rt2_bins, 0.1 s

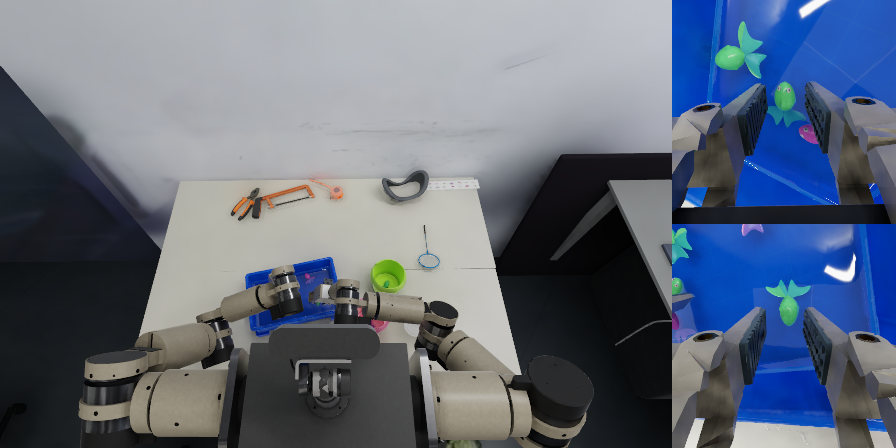R 342 51 67, 21 29 -93, 0 -96 -29, 27. L 372 181 50, 19 17 -97, -77 -59 -25, 28. Camera -91 -26 1241, 52 2 -85, 1 -100 -2

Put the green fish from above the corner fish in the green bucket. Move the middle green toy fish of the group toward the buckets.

0 129 129 123 128 128 128 170 129 129 127 128 128 128 157
